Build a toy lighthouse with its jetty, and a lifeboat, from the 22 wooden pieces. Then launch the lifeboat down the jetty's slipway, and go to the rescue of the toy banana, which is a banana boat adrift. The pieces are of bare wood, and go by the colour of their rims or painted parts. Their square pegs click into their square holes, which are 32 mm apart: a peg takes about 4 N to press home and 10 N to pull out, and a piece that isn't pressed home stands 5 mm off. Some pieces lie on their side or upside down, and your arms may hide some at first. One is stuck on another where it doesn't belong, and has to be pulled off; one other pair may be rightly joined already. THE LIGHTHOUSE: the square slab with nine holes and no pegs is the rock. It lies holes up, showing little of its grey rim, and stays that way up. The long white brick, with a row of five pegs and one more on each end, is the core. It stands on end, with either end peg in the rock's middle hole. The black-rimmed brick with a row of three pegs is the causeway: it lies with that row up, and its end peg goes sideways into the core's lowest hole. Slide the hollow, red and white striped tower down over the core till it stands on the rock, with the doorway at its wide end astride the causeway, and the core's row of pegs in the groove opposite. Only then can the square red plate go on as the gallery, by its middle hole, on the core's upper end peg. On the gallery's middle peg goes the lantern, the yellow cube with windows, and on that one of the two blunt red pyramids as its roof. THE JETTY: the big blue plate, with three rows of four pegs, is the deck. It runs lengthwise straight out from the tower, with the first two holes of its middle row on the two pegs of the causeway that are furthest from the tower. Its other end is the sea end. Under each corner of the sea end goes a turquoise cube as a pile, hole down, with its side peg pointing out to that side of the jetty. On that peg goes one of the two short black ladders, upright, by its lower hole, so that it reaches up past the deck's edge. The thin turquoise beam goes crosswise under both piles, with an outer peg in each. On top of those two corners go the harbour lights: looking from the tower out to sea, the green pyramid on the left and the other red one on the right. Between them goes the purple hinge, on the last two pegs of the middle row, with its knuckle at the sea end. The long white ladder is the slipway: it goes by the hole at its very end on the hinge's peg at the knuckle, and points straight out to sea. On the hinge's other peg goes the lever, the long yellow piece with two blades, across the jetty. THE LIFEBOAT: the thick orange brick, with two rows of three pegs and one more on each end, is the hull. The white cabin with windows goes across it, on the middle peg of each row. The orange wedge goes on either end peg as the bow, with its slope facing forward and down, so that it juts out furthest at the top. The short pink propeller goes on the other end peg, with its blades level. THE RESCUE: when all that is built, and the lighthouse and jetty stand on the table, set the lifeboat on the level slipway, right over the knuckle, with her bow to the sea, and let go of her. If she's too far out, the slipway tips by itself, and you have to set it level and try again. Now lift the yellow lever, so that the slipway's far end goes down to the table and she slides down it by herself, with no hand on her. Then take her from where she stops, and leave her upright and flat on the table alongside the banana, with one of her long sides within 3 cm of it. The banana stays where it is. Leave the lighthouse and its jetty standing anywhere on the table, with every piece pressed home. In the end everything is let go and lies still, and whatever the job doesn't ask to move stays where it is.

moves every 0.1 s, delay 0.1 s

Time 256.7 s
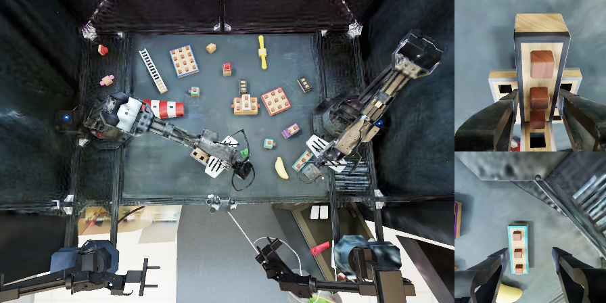C579 R583746298501600502572501431052 L481747297473595515447498415031

R501503502 L501505506
R501503502 L500506505
R501503502 L501505505
R501503502 L501505506
R501502502 L501505506
R501503502 L500506506
R501503502 L501506505
R501503502 L500505504
R501503502 L500505505
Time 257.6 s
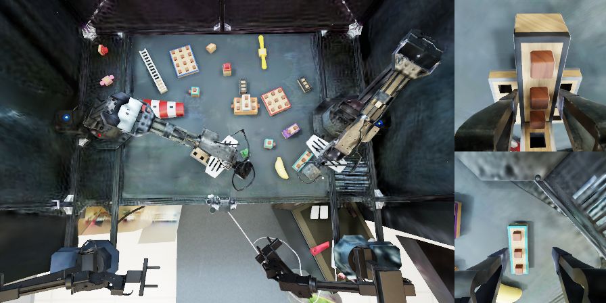C579 R583746298501600502572501431052 L481748297472595515448498415031

R502503502 L500503504
R501503502 L500504505
R501503502 L500505505
R501503502 L501504504
R501503502 L500504504
R501503502 L500503504
R501503502 L501504505
R501503502 L500504504
R501503502 L503503504501492500490
R501503502 L506502503502484500490
R501503501 L507503501502479500490
R501503502 L506504500501478501490
R502503502 L504503498501479501490
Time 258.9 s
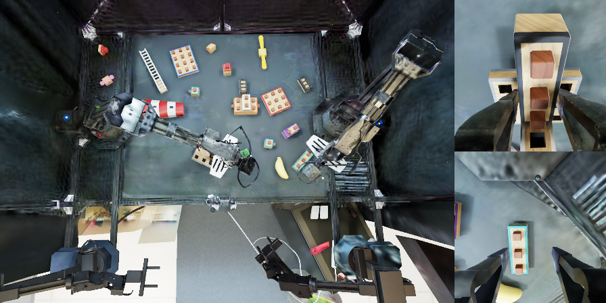C579 R583746298501600502572501431052 L483748295471595510467500406031

R501503502 L504505498500479502490
R501503502 L504503498500478501490
R501503501 L503504498500478501490
R502503502 L504504500500478501490
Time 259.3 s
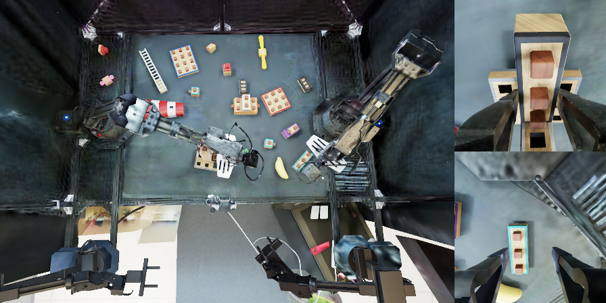C579 R583746298501600502572501431052 L485748292469595503493501400031

R502503502 L504503499500478501490
R501503502 L504501500500478500490
R501503502 L503500500500478500490
R501503502 L503501501500478501490
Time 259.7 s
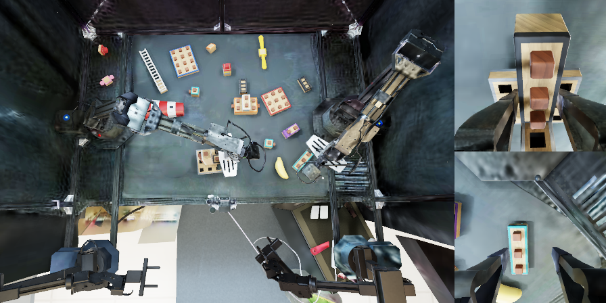C579 R583746298501600502572501431052 L488748289470595495519501402031

R501503501 L501500500500479501490
R502503502 L501500502499478501490
R501503502 L500499503499478500490
R501503502 L500497502500478500490
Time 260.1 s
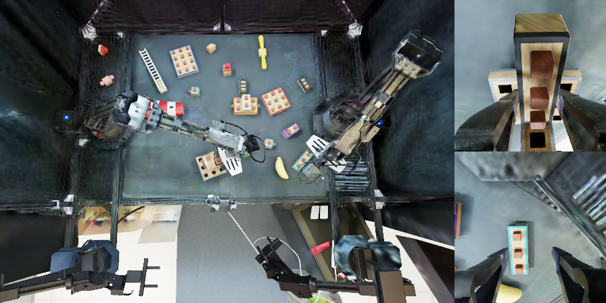C579 R583746298501600502572501431052 L490750287471595487544501410031

R501503502 L500495502500478500490
R501503502 L500495502499478500490
R502504503 L499496503499479500490
R501503502 L499495504500478499490
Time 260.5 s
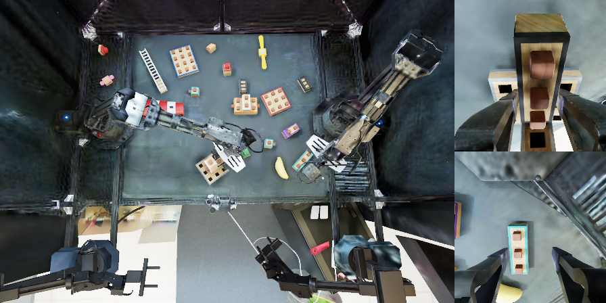C579 R583746298501600502572501431052 L492750286476595480566501425031

R501503502 L499494503500478499490
R501503502 L499495503500478499490
R501502502 L499497502499479500490
R501503502 L500496503499478500490
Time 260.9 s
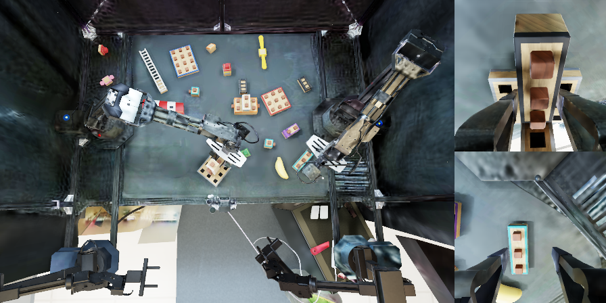C579 R583746298501600502572501431052 L494750286482595475584501445031

R501503502 L499498503500478500490
R501503502 L499499504500478500490
R501503502 L498501503500478500490
R501503502 L498502503499478500490
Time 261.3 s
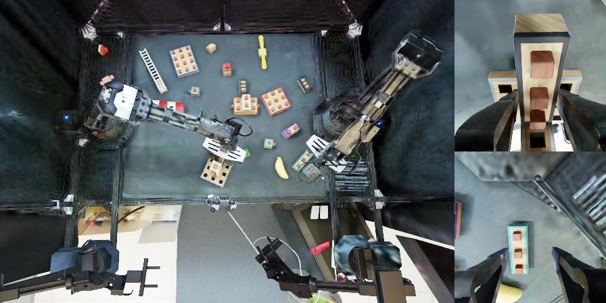C579 R583746298501600502572501431052 L496750287490595472595501469031

R501503502 L499503504499478500490
R501503502 L498504502500479500490
R501503502 L498503500500479500490
R501503502 L496508500500485500490
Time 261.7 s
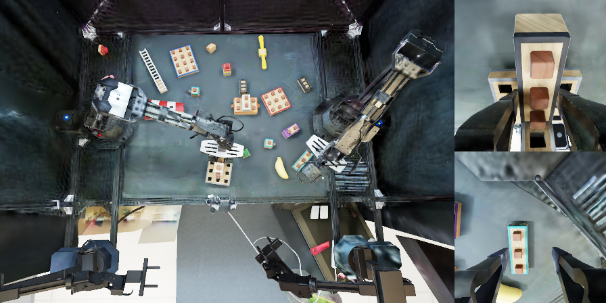C579 R583746298501600502572501431052 L498752288497595470600501496031

R501503502 L496511500500492501490
R501503502 L496512501500497501490
R502503502 L495512500
R501503502 L494512500500498502490
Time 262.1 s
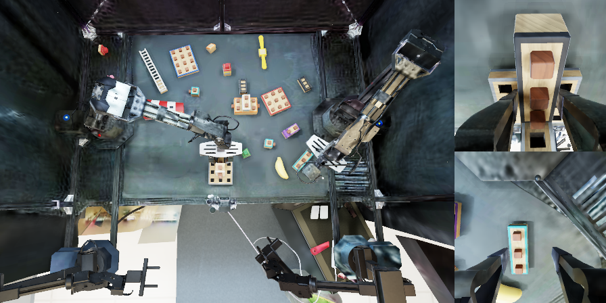C579 R583746298501600502572501431052 L499754288501595470600500502031

R501503502 L494511500
R500503502 L495513501501500502490
R501503502 L495512501
R501503501 L494513500
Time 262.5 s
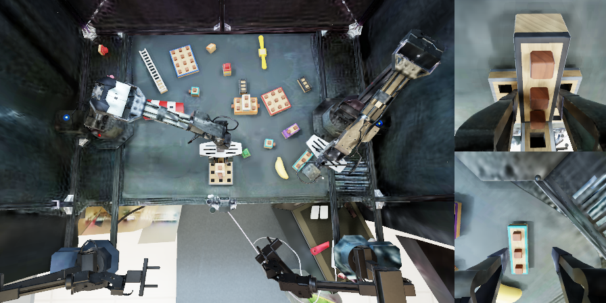C579 R583746298501600502572501431052 L499755288502595470600499503031

R501503502 L494515500
R501503502 L493516500501501503490
R501503502 L493514501501501503490
R501503502 L492513500501501503490
